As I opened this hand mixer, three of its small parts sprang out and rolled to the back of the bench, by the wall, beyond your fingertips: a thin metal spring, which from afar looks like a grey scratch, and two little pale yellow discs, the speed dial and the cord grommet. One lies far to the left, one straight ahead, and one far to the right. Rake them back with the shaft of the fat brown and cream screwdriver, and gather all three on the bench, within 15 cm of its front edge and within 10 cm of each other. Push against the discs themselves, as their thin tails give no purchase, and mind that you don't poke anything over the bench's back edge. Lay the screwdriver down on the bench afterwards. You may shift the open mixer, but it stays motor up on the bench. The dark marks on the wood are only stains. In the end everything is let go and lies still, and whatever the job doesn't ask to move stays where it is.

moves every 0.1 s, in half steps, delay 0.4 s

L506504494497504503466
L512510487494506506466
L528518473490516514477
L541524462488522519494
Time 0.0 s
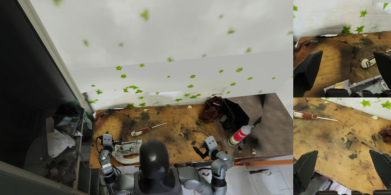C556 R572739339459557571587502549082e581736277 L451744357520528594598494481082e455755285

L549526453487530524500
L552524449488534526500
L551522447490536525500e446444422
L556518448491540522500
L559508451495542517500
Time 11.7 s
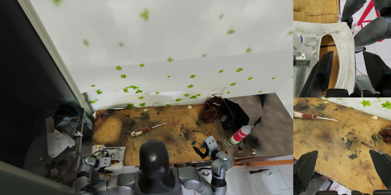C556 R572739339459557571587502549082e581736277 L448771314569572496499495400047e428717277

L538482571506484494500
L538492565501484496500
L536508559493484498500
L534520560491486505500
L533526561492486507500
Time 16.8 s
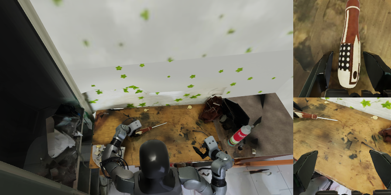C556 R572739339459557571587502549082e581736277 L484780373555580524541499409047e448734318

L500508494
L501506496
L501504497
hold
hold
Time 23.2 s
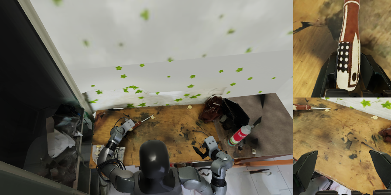C556 R572739339459557571587502549082e581736277 L469778375535583543557518420030e443734313

L529506456497524497490
L526506454499524498490
L524506455500524500490
L520504456500526500490
L519504459501526502490
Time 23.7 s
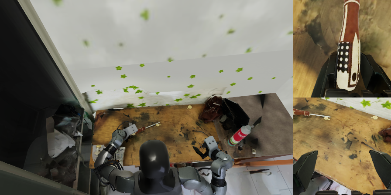C556 R572739339459557571587502549082e581736277 L473778368540584537545518412030e440733309

L515504460503526501490
L515506459503526501490
L511504460503526501490
L511504460503528501490
L510504462503526501490
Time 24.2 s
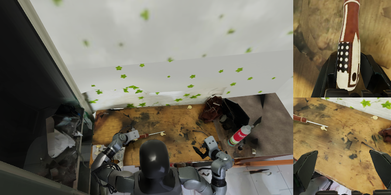C556 R572739339459557571587502549082e581736277 L477778360546583530528519406030e437732305

L508506463503526501490
L505506466500522500490
L504506469500520500490
L503506473500514500490
L502506476500512500490
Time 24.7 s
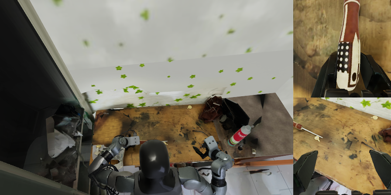C556 R572739339459557571587502549082e581736277 L479778353550583524509523403030e434730302

L502506476498508501490
L499506475497506499490
L500504483
L500502494
L499490509495494493490
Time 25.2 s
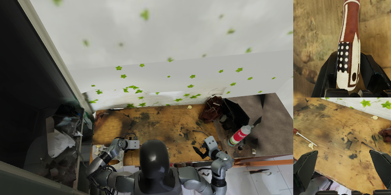C556 R572739339459557571587502549082e581736277 L480778348553583520496525403030e433728299

L498478518496490489490
L492472526498476488490
L487470530500466487490
L475474532499456492490
L468478531497454492490
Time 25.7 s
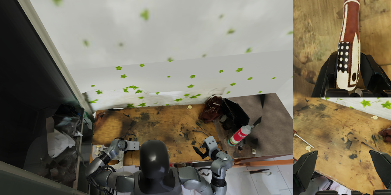C556 R572739339459557571587502549082e581736277 L479777347553583519494526403030e432728299

L461482527494452496490
L454484527494450496490
L449488523492450496490e500506494
L445488520492450496490e500508494
L440490517492450496490
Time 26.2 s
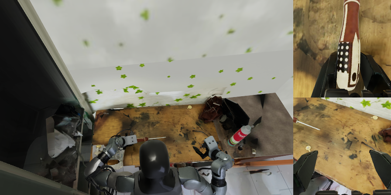C556 R572739339459557571587502549082e581736277 L475771355550580534519528406030e432726298

L440490515492450495490
L438496512491452493490
L433500509489450493490
L432502505489450493490
L432504505488450491490
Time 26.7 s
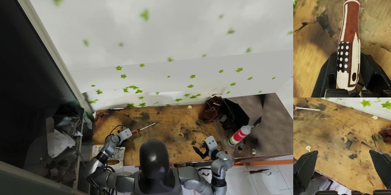C556 R572739339459557571587502549082e581736277 L464767360536581547550526417030e432726298

L432506505492452490490
L431508504492452490490
L430512502494452489490
L431516497491450488490
L433520497496450489490
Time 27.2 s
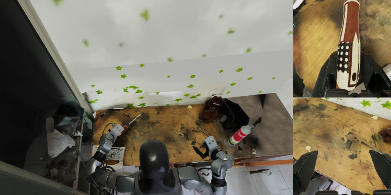C556 R572739339459557571587502549082e581736277 L450766363520583553576521438030e432727298

L434524494496450489490
L436526493498452488490
L440528492498456488490
L458524490498468490490
L467524491499474492490
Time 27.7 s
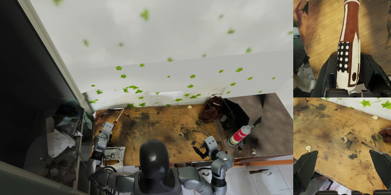C556 R572739339459557571587502549082e581736277 L435768364505583555593516468030e433729299

L471522491500478494490
L474524492498478494490
L476520492499482496490
L480518492499484496490
L485512493499490498490
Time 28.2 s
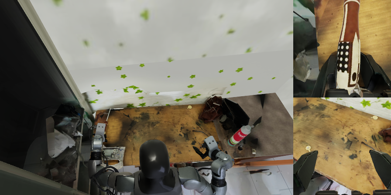C556 R572739339459557571587502549082e581736277 L425772364494583556599511495030e435733299

L487514492499490498490
L485516493500490500490
L482518492499486498490
L485514493497490499490
L488512491497494499490
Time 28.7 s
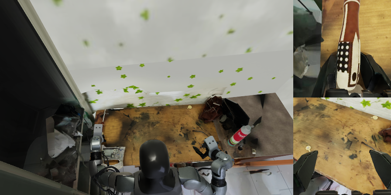C556 R572739339459557571587502549082e581736277 L422774364491582556600509504030e436735300

L494508494
L496506495
L497508492
L497508492
L498506494
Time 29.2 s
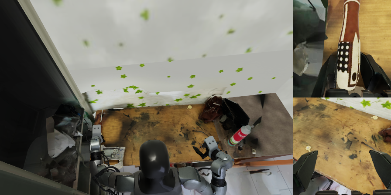C556 R572739339459557571587502549082e581736277 L420775364488582556599508509030e437736300

L499504496
hold
hold
hold
hold
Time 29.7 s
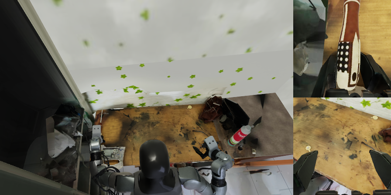C556 R572739339459557571587502549082e581736277 L419776363488582555599508510030e437736299

L498506501
L496512501
L499518503496500499490
L504522501491502499490
L518516502492504501490
L527508503494504502490
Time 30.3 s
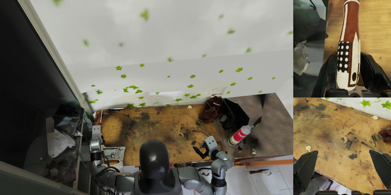C556 R572739339459557571587502549082e581736277 L419777363487582556599508510030e437736300

L540504505496506501490
L545498507498506501490
L553498506499508498490
L555498506499508498490
L549498506499508496490
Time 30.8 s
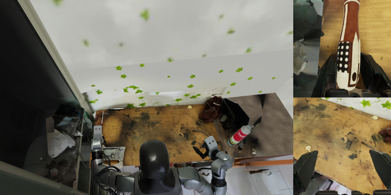C556 R572739339459557571587502549082e581736277 L421780363487584552599509509030e438737301

L539498503499506496490
L535498502499506496490
L537500502501506496490
L530500502501506496490
L529500502501506496490
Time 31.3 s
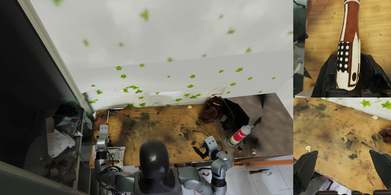C556 R572739339459557571587502549082e581736277 L429779364487585551599512505030e441740302

L526500501e496496499
L526500501e494494500
L516500503499506496490
L507502502
hold
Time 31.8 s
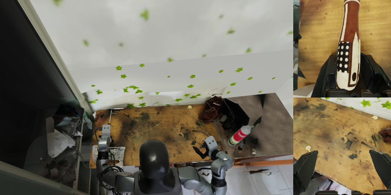C556 R572739339459557571587502549082e581736277 L433779364488585552599511504030e442741302

L509500501
L509500501
L509500501
L509500501
L509500501
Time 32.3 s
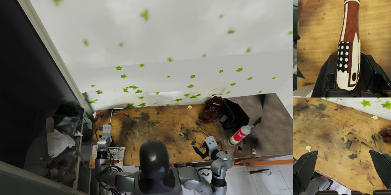C556 R572739339459557571587502549082e581736277 L433779364489585552599511503030e440740302

L509500501
L506500500
hold
hold
hold
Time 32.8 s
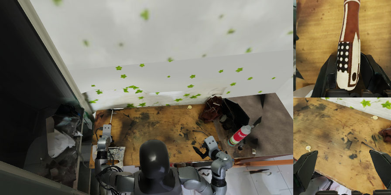C556 R572739339459557571587502549082e581736277 L434779365490585552599510502030e440739302

L499500498
L499502496500498500490
L508502497497500499490
L515502499
L526502501497504499490
L536502500497508499490
L542502500498510501490e503502503
L549502501498512501490e503502503
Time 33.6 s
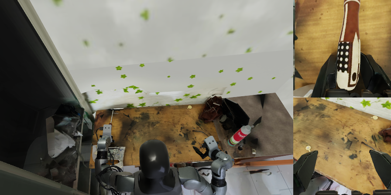C556 R572739339459557571587502549082e581736277 L434779365490585551599510502030e440740302

L551502501500512500490
L546502498499512498490
L535502498500508500490
L525502497500506500490
L525502497e497496499
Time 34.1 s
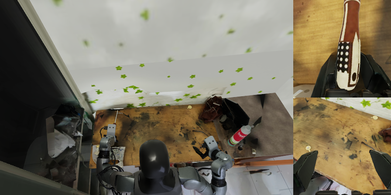C556 R572739339459557571587502549082e581736277 L441779365492586551599511496030e442740304

L520502497500506500490e492492496
L523502498
L520504497499504498490
L506502500
L498502501e484484497
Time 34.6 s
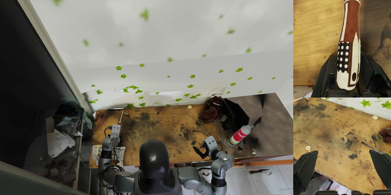C556 R572739339459557571587502549082e581736277 L447779364495586551599511491030e443741304

L494502502e484484497
hold
L507502502
hold
hold
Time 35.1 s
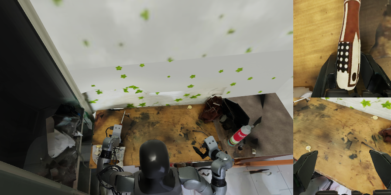C556 R572739339459557571587502549082e581736277 L448779364495586551599512488030e441740304

hold
hold
L496500501500502500490
L491500499497506499490
L496500499498508501490
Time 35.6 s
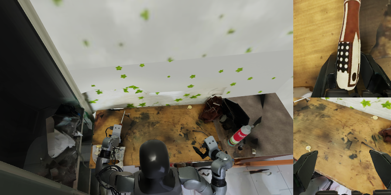C556 R572739339459557571587502549082e581736277 L449779364497586551599511488030e440738304

L500502500499508503490
L511502502499508504490
L518502502499510504490
L526500501499512504490e499492509
L530500500499512504490e499492509
L535500496499512503490
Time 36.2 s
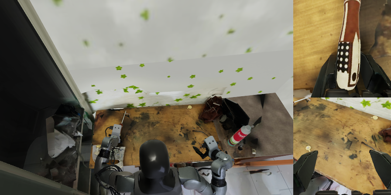C556 R572739339459557571587502549082e581736277 L449779364500587550598509484030e439737304

L536502493498512501490
L526502495497508499490
L521500494500508500490
L519500493500508500490
L519500493500508500490
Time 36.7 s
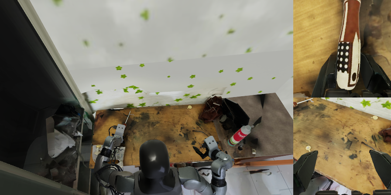C556 R572739339459557571587502549082e581736277 L454779364502587550597511477030e440736305

L514500497
L512502498e494488502
L504502499e490484502
L496502501
L494502502
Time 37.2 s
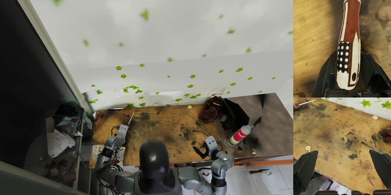C556 R572739339459557571587502549082e581736277 L458779363504587549595511472030e440737306

L496500501
L496500501
L496500501
L496500501
L496500499
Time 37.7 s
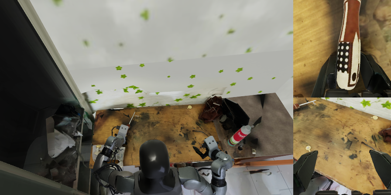C556 R572739339459557571587502549082e581736277 L459779363505587549595510471030e439734306

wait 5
L492500501498504501490
L485500501497506499490
L489502500497508497490
L495504498497508497490
L511504496497510499490
L523502494498512501490
L539502490498514501490
L549502489498516501490
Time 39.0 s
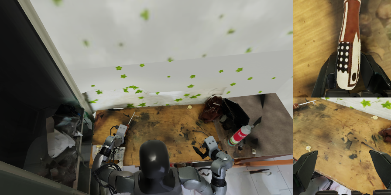C556 R572739339459557571587502549082e581736277 L456779363508587548594509468030e438733306

L550502486499520498490
L551500482497522497490
L548500479499526498490
L543500478498526501490
L541498479500528500490
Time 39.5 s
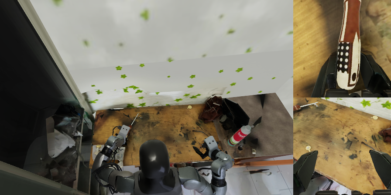C556 R572739339459557571587502549082e581736277 L461779362509588547591511460030e438733306

L532500482501528502490
L527498486501530502490
L524498489502532499490
L520498491503534501490
L518500491503534501490
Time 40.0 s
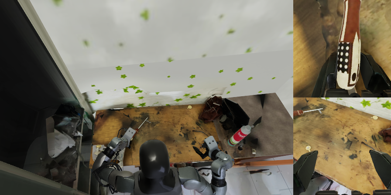C556 R572739339459557571587502549082e581736277 L469780358517589543583511445030e438733307

L518498491503534501490
L516500492504532501490
L513498495505532502490
L514498497504534501490
L511498496504534501490
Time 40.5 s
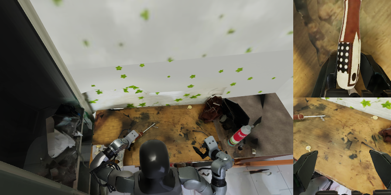C556 R572739339459557571587502549082e581736277 L473779354527589537566511425030e436729306

L511498496504534501490
L510498498504534501490
L510498498504534501490
L506498500505532502490
L506498500505532502490
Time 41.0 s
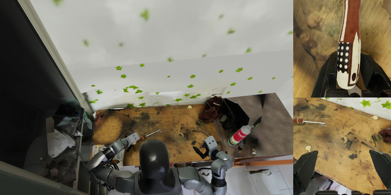C556 R572739339459557571587502549082e581736277 L474780353533589532548513413030e435725306

L506498500504530501490
L504498501504530501490
L503498501504526501490
L503498501504524501490
L502498499504518501490
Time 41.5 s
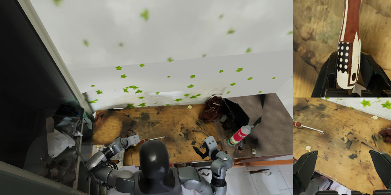C556 R572739339459557571587502549082e581736277 L475779352539589525526515405030e434723306

L503498497504516499490
L502496495502510499490
L502496493502506499490
L503492501501502497490
L504486511502502493490
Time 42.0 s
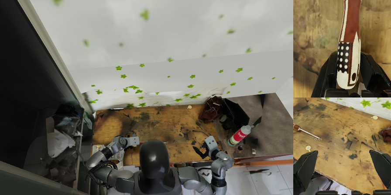C556 R572739339459557571587502549082e581736277 L476779351542588519510517402030e433722306

L513476519500492489490
L521466524500482487490
L538468522497470486490
L550474520494462489490
L552480520492456490490
